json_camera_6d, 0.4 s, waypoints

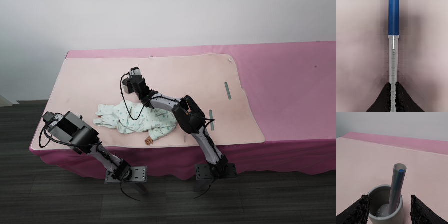R -208 -192 1016, -46 -59 67, 89 -32 33, 42. L -499 130 998, -3 30 95, 100 -3 5, 7. Camera 941, 0 -51 -86
{"right": {"position": [-0.208, -0.192, 1.016], "rotation": [-0.026, -0.743, -0.669, 0.888, -0.324, 0.326], "gripper": 0.042}, "left": {"position": [-0.499, 0.130, 0.998], "rotation": [-0.045, -0.955, 0.295, 0.998, -0.034, 0.045], "gripper": 0.007}}

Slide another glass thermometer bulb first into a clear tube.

{"right": {"position": [-0.208, -0.188, 1.022], "rotation": [-0.035, -0.748, -0.663, 0.889, -0.326, 0.322], "gripper": 0.042}, "left": {"position": [-0.495, 0.131, 0.997], "rotation": [-0.064, -0.954, 0.294, 0.998, -0.060, 0.024], "gripper": 0.000}}
